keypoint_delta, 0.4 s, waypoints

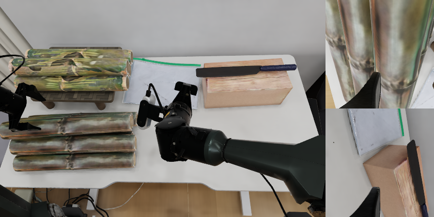R 21 555 314, 13 69 72, 25 -72 65, 91. L -437 630 334, 26 96 12, -4 -11 99, 92. Camera 855, -5 88 48, 100 6 0

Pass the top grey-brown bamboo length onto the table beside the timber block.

R500500500499503498501496503 L502511495503506492501495482
